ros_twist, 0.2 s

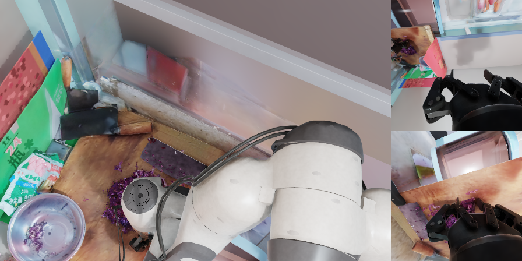R 417 -164 17, -1 -1 -100, 24 97 -1, 56. L 350 306 399, 50 2 -87, 2 100 3, 88. Camera 204 31 1250, 19 -37 -91, -89 -46 0

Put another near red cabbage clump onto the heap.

right_twist: {linear: {x: 0.004, y: 0.001, z: -0.003}, angular: {x: 0.00, y: 0.00, z: 0.00}}
right_gripper: {position: 0.055}
left_twist: {linear: {x: 0.000, y: 0.000, z: 0.000}, angular: {x: 0.00, y: 0.00, z: 0.00}}
left_gripper: {position: 0.088}
